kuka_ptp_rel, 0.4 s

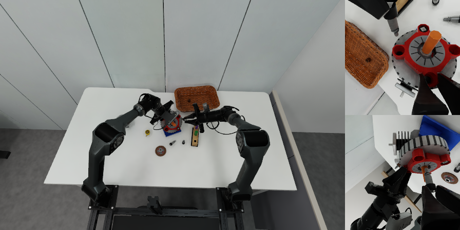R joints 4 111 -66 69 60 2, 373 -97 175, 15 85 -51, -64 -31 -70, 16. L joints -33 121 -98 -7 53 104, 406 19 145, 22 -27 -94, -66 67 -35, 24. Camera -117 -13 1014, 52 -1 -85, 2 -100 2

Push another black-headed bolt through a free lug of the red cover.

R: PTP_REL {A1 0.69, A2 3.55, A3 -2.27, A4 0.87, A5 -1.85, A6 -1.17}
R: GRIP(0.0)
L: GRIP(0.0)
